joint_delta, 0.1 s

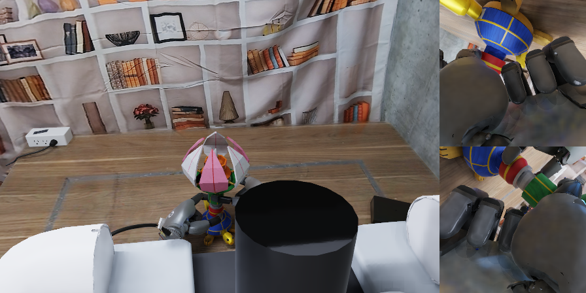R joints -61 -36 -34 -121 8 -25 -18, 502 3 132, 26 89 -37, -89 37 27, 64, tips -40 -136 230, -36 -209 230, -7 -148 128, 12 -151 122, 32 -151 116. L joints 73 10 14 -99 41 -4 3, 499 12 69, 33 -80 -50, 93 37 1, 39, tips -44 145 232, -45 195 233, -12 147 136, 10 150 133, 29 151 125. Camera -204 71 813, 80 -8 -59, -10 -99 0

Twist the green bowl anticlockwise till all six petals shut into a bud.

R473564478474470435403502i500500500 L500500500500500500500461t500500500i500500500r500500500
